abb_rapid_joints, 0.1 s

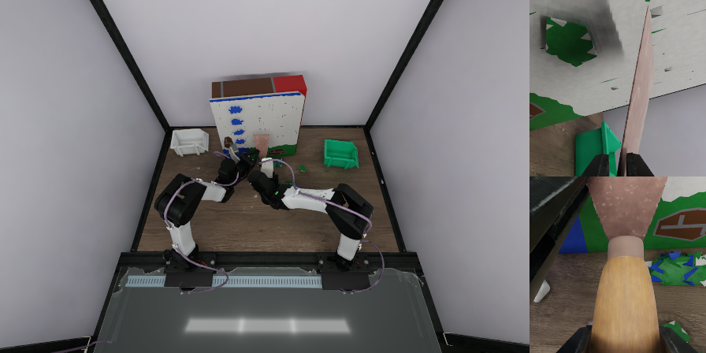R joints 56 102 62 3 42 30, 350 12 147, 87 11 -47, 10 -99 -4, 28. L joints -30 107 44 61 7 -73, 428 42 185, 80 -60 -3, -16 -26 95, 8. Camera -168 0 958, 52 1 -85, 0 -100 -1
T_ROB_R: MoveAbsJ [56.2,102.2,61.9,2.6,41.6,30.4], vmax, fine, tool0;
T_ROB_R: g_MoveTo 28.2;
T_ROB_L: MoveAbsJ [-29.8,107.1,44.3,61.3,7.2,-73.1], vmax, fine, tool0;
T_ROB_L: g_MoveTo 7.5;

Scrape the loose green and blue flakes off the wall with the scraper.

T_ROB_R: MoveAbsJ [56.4,104.7,60.6,1.4,39.2,32.5], vmax, fine, tool0;
T_ROB_R: g_MoveTo 0.0;
T_ROB_L: MoveAbsJ [-30.1,112.3,41.1,67.1,6.6,-76.0], vmax, fine, tool0;
T_ROB_L: g_MoveTo 4.2;
